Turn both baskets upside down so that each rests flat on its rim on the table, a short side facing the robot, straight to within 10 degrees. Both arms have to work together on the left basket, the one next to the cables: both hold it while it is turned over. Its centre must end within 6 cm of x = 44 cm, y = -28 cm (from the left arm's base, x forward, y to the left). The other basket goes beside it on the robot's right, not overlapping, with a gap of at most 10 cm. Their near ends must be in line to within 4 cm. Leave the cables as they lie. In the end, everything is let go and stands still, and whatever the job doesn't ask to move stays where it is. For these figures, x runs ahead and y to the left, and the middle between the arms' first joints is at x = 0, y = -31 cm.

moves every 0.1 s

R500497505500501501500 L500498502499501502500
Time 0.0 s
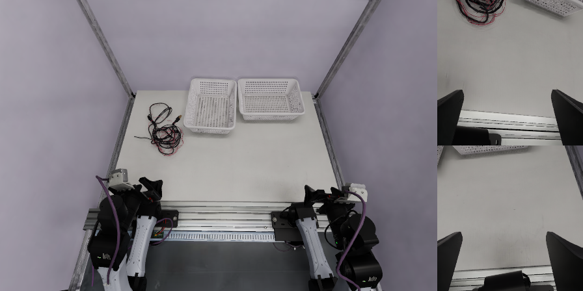C560 R589673310503520598600508495089 L438683316508534594592461506090

R500494510500501502500 L500497504499502503500
R499488524501502505467 L499493509497504508480
R498481537502504508467 L499488512496506511480
R499481536503505508477 L499486511498506511486
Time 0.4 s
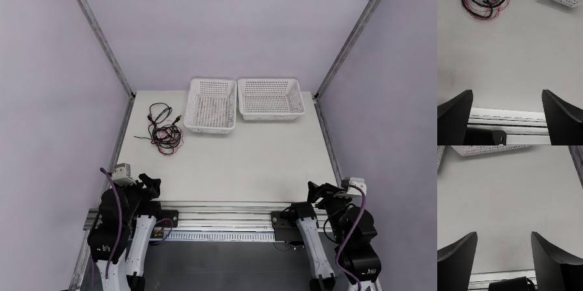C560 R588672315504523597599512494057 L437683319508541591594467506071

R499477539504505509500 L499482513500508512500
R499474541507506510500 L499480514502509513500
R499472545508507511500 L499477516502509514500
R498475551507507512500 L499476521502509515500
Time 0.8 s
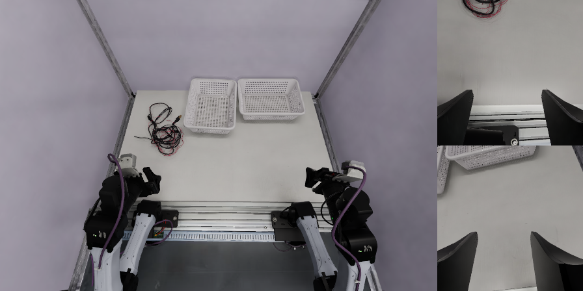C560 R587667326505523597597520490057 L438681322511549587598478499070

R498475552507507512500 L500477523502509515500
R498475551508507512500 L501477524502510515500
R497477551509508513500 L503477524503511515500
R497479551510508513500 L505477525503512514500
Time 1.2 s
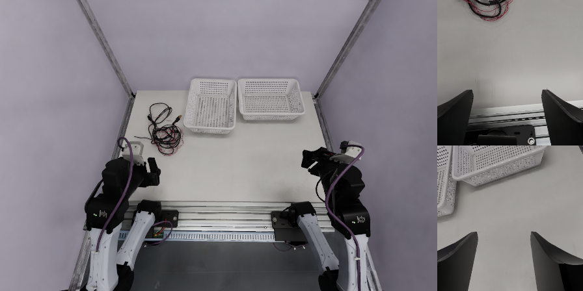C560 R585664340508523597594531485057 L438679329513556582599492489070

R496481551510508513500 L505478526503512514500
R498483551510509514500 L501479528504508514500
R497484551511509514500 L500479529504507514500
R496486550511509514500 L503480528504510514500
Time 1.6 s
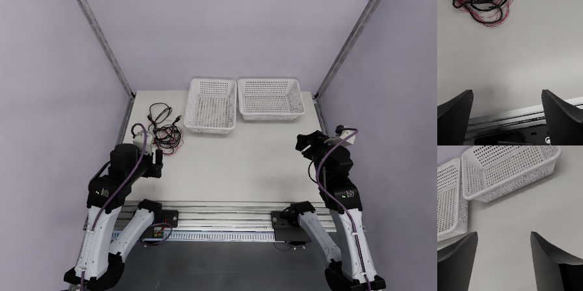C560 R583663355511522597589541481057 L440677336513562577598505479070

R495489549511509515500 L506481528504511513500
R493490549512508515500 L508482529504512513500
R492492548512508515500 L509483529504512513500
R491494547512508515500 L510484529504512513500
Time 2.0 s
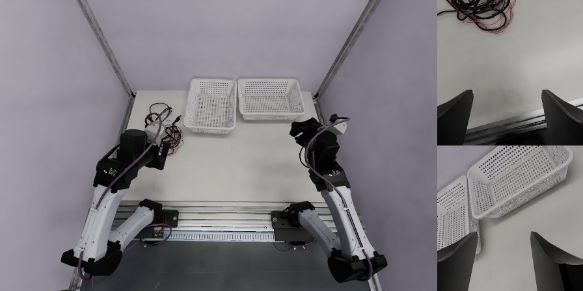C560 R580666370515521597582553476057 L442677344514568572593516468070

R491495546513508516500 L510485530504512512500
R491496544513508516500 L511486529504512512500
R491500542513508516500 L512487529504512512500
R490502541514508517500 L514486529505513512500
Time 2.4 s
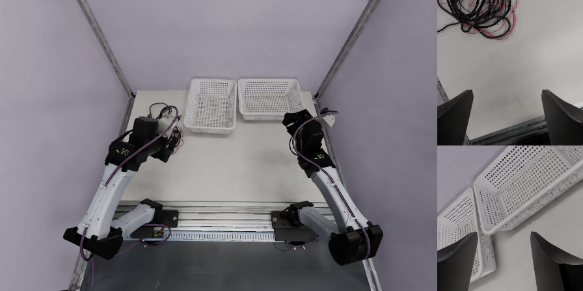C560 R577672384518521596573563473057 L446678352513574566586526455070

R490502538514508517500 L514487530505513511500
R490504537515508518500 L515490530504513511500
R490507535515509518500 L516492530504513511500
R490509533515508518500 L517492529504513511500
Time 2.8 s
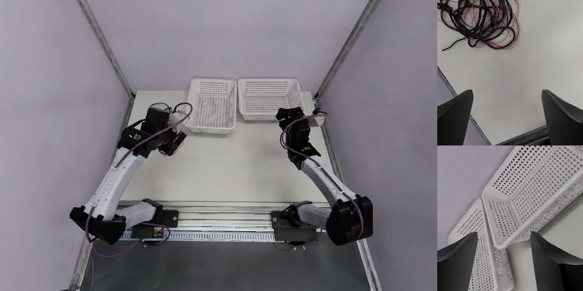C560 R573680395522518596561574472057 L450680360512578562576533444070

R490511530515509519500 L518494530504514511500
R491512527516509520500 L519495531504514512500
R492511523516508519500 L519495529504513511500
R493515519516508519500 L521497529504514511500
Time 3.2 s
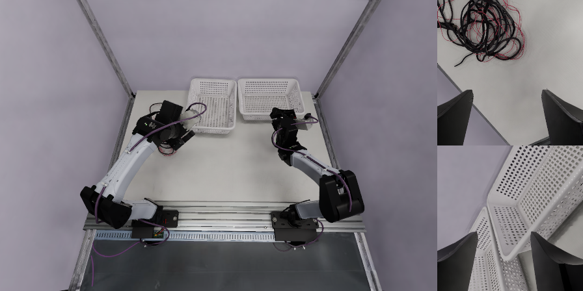C560 R570691404526516595547584473057 L456684368510581557563539433070

R493516517516509520500 L523499529503515511500
R494512513516508519500 L520497527504513510500
R494515509516508520500 L523501528503514510500
R496517506517508521500 L525504528503515511500
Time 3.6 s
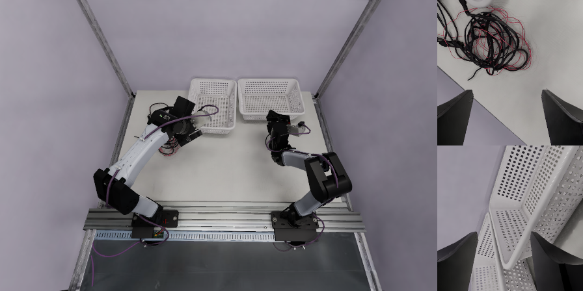C560 R568702408530514594531592477057 L462689375508584553548543424070

R497512503516508518500 L522501524503514509500
R498514500515507518500 L525505525503515510500
R499512496516508519500 L526507525503515511500
R500506496516507517500 L524503523504513509500
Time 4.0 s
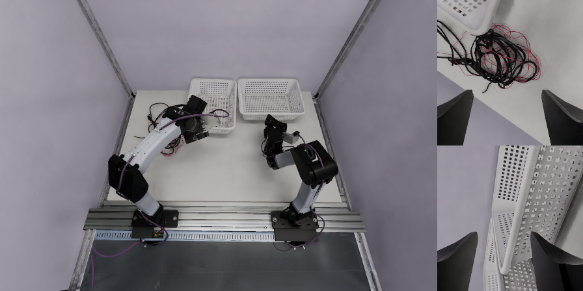C560 R567713409534511594516597483057 L469695382506587549531545416070

R501506494513506515500 L526508522503514509500
R502500494512505513500 L525509521502514509500
R502495495512505511500 L524506520503514508500
R501495496509504508500 L524506518503513508500
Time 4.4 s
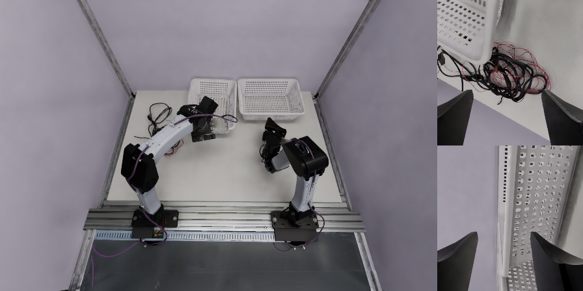C560 R567716408536508593505599490057 L476702386503589545515544412070

R500495496506502505500 L520504515503511507500
R500493496505502503500 L517500514503509505500
R500493496504502502500 L515497513503508504500
R500495496503502501500 L512496510503506503500
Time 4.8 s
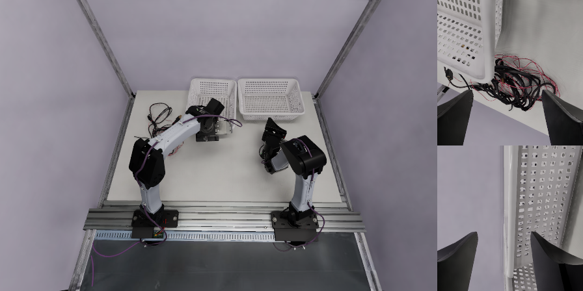C560 R567716408537505593501600494057 L480707389501590544505544410070

R499497496 L511495508503506502500
R499498496 L510495507503505502500
R499499497 L509495507503505501500
R499499497 L510495508503504501500
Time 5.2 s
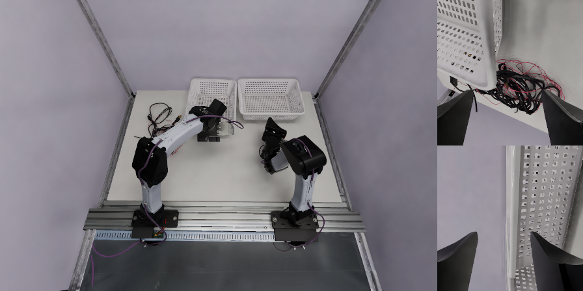C560 R567715408538505593501600494057 L482709390501590543500543410070

R499500497 L510495508503504501500
R499500497 L509493507503503501500
R499499497 L507491505503503500500
R499499497 L505490504504502500500
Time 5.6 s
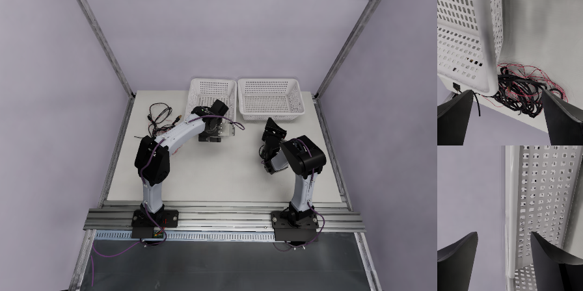C560 R567715408538505593501600494057 L483710391500591542497542410070

R499498497 L505489504504501499500
R499498497 L504489504504501499500
R499499497 L504489503503501499500
R499499497 L504489503503501499500
R499498497 L504489502503501499500
R499498497 L504489502503501499500
R499499497 L504489503503501499500
R499499497 L504489503503501499500
R499499497 L504489503503501499500
R499498497 L504489503503501499500
